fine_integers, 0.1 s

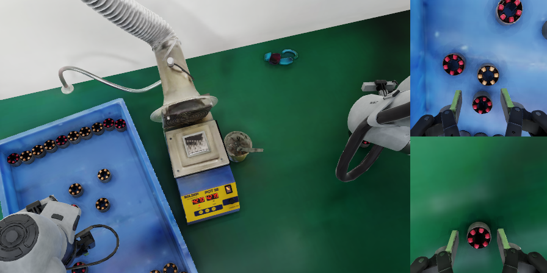R 544 -535 21, 17 -3 -99, -20 -98 0, 60. L 437 287 45, 14 7 -99, 29 -96 -2, 60. Camera 184 39 893, 49 -14 -86, -28 -96 0
54436,-53536,2138,31008,-3080,2672,6028,43735,28686,4479,-30537,-4573,-2297,6036

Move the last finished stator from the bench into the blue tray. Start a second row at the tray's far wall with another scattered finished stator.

54435,-53509,2161,31009,-3078,2667,6007,41411,28075,2826,-30603,-5067,-2667,6085
